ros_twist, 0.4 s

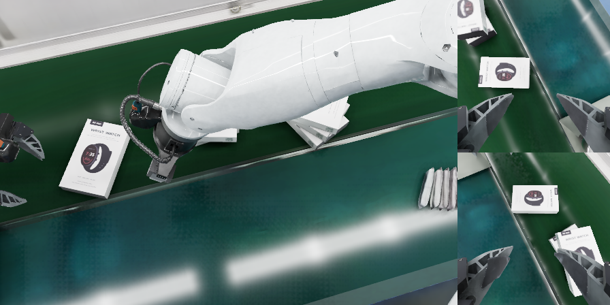R 419 57 121, 18 32 -93, 87 -49 -1, 79. L 442 306 119, -12 -26 -96, -89 46 -2, 79. Camera 96 28 787, 40 -11 -91, -27 -96 0

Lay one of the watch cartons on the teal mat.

right_twist: {linear: {x: 0.052, y: 0.179, z: -0.094}, angular: {x: -0.02, y: 0.02, z: 0.02}}
right_gripper: {position: 0.079}
left_twist: {linear: {x: 0.056, y: -0.029, z: -0.093}, angular: {x: 0.02, y: 0.02, z: -0.07}}
left_gripper: {position: 0.079}
